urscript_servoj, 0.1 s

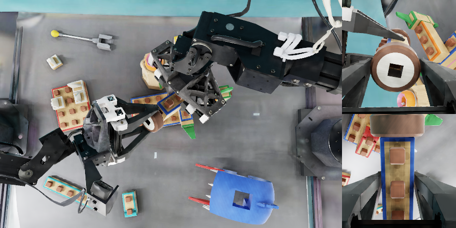R joints -17 13 -11 14 84 121, 79 -36 221, -21 14 -97, -75 -66 7, 31. L joints -12 -9 33 -98 -46 149, 32 20 251, 37 -83 -41, -52 18 -83, 51. Camera -13 -23 721, 12 0 -99, 2 -100 0
servoj([-0.3031, 0.2220, -0.1854, 0.2513, 1.4645, 2.1055]) # right
rq_move(135) # right
servoj([-0.2061, -0.1622, 0.5776, -1.7062, -0.8054, 2.5972]) # left
rq_move(58) # left

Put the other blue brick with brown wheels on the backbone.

rq_move(255) # right
servoj([-0.1973, -0.1605, 0.5818, -1.6988, -0.7969, 2.5952]) # left
rq_move(217) # left
